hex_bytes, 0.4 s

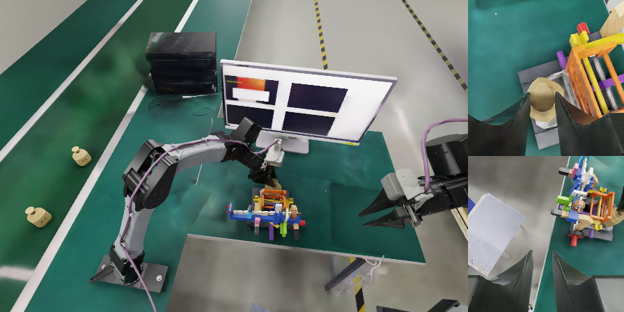R 287 534 236, -85 53 -4, -11 -10 99, 20. L 132 744 465, 82 48 -30, -36 4 -93, 25. Camera 869, 0 79 61, 100 0 0

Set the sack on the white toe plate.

800800800800800800C6C7F58027FB8077FA7F1FFF
